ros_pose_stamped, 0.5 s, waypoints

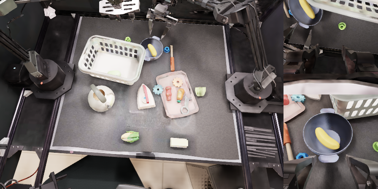R 265 -20 63, -63 26 -73, 37 93 2, 57. L 217 119 213, 32 -18 -93, 0 98 -19, 43. Camera -314 29 772, 34 1 -94, 6 -100 2
right_pose: {position: {x: 0.2651, y: -0.0205, z: 0.0625}, orientation: {x: -0.173, y: -0.914, z: -0.076, w: 0.358}}
right_gripper: {position: 0.0572}
left_pose: {position: {x: 0.2168, y: 0.1195, z: 0.2126}, orientation: {x: -0.014, y: 0.982, z: -0.093, w: 0.163}}
left_gripper: {position: 0.0432}

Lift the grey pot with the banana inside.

right_pose: {position: {x: 0.2619, y: -0.0226, z: 0.0479}, orientation: {x: -0.178, y: -0.911, z: -0.065, w: 0.367}}
left_pose: {position: {x: 0.2171, y: 0.1198, z: 0.2132}, orientation: {x: -0.013, y: 0.982, z: -0.093, w: 0.163}}
left_gripper: {position: 0.0427}
